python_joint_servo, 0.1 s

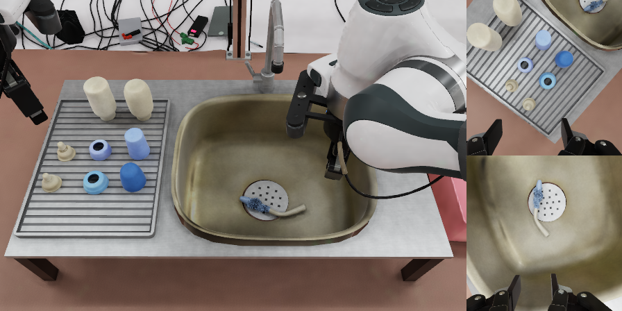R joints 13 -2 29 -122 0 120 -31, 394 -173 263, 2 -3 -100, 96 -27 3, 40. L joints -13 -22 -10 -121 -5 101 28, 402 335 413, 2 -4 -100, -76 -65 1, 73. Camera -1 7 873, 56 1 -83, 2 -100 0
right.servo_j([0.235, -0.038, 0.499, -2.137, -0.001, 2.095, -0.547])
right.gripper.move(0.040)
left.servo_j([-0.234, -0.381, -0.181, -2.120, -0.090, 1.755, 0.487])
left.gripper.move(0.073)

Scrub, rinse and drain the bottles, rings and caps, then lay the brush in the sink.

right.servo_j([0.216, -0.139, 0.463, -2.126, 0.083, 1.988, -0.656])
left.servo_j([-0.211, -0.314, -0.171, -2.050, -0.046, 1.721, 0.499])
